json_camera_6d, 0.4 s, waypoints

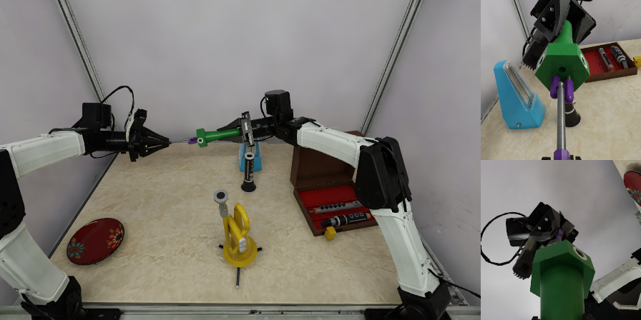R -55 -76 693, -98 17 -2, 17 98 4, 26. L -224 -52 681, 96 0 28, 18 76 -63, 9. Camera 659, 0 -77 -64
{"right": {"position": [-0.055, -0.076, 0.693], "rotation": [-0.021, -0.032, 0.999, 0.173, 0.984, 0.036], "gripper": 0.026}, "left": {"position": [-0.224, -0.052, 0.681], "rotation": [0.212, -0.654, -0.726, 0.179, 0.756, -0.629], "gripper": 0.009}}

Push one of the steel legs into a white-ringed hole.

{"right": {"position": [-0.054, -0.076, 0.693], "rotation": [-0.025, -0.043, 0.999, 0.169, 0.985, 0.046], "gripper": 0.018}, "left": {"position": [-0.215, -0.042, 0.632], "rotation": [0.343, -0.707, -0.618, 0.458, 0.700, -0.548], "gripper": 0.003}}
